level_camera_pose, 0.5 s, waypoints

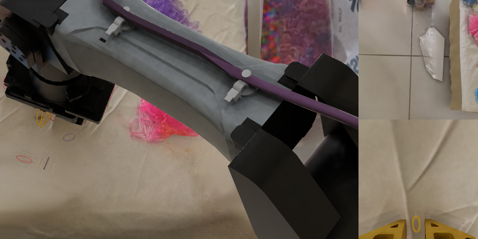R -19 777 220, 1 100 -4, 94 -2 -34, 10. L -353 483 211, -2 88 48, 100 2 0, 93. Camera 790, 13 96 25, 99 -13 0
R495694305501600496594498466010 L412621303498588548600502500093

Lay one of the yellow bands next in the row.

R494685306499600500596501472000
